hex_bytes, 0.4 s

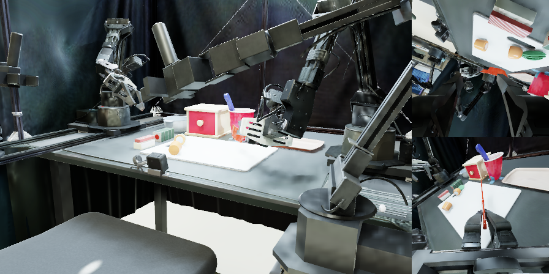R 125 215 930, -31 29 91, 93 29 22, 4. L -228 143 1104, 67 52 -52, 37 38 85, 50. Camera 287, 0 22 98, 100 0 0

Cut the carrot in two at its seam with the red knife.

6CB8BA7F863484F8B8FFF80080080080080080032A
